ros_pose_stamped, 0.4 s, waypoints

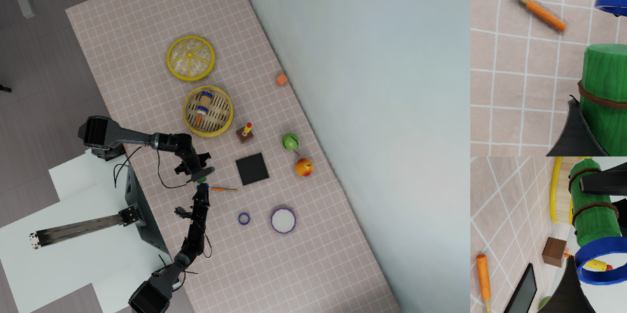R 297 -35 121, 50 81 -31, 5 33 94, 48. L 300 46 95, -6 -32 -94, -100 -5 8, 38. Camera 407 -88 1199, 5 11 -99, 91 -42 0
right_pose: {position: {x: 0.2969, y: -0.0346, z: 0.1212}, orientation: {x: 0.171, y: 0.790, z: 0.554, w: 0.198}}
right_gripper: {position: 0.0479}
left_pose: {position: {x: 0.2995, y: 0.0461, z: 0.0954}, orientation: {x: 0.720, y: -0.674, z: 0.090, w: 0.139}}
left_gripper: {position: 0.0378}

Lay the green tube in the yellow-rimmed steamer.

right_pose: {position: {x: 0.2984, y: -0.0249, z: 0.1191}, orientation: {x: 0.171, y: 0.788, z: 0.557, w: 0.200}}
right_gripper: {position: 0.0406}
left_pose: {position: {x: 0.2995, y: 0.0459, z: 0.0954}, orientation: {x: 0.717, y: -0.676, z: 0.096, w: 0.141}}
left_gripper: {position: 0.0323}
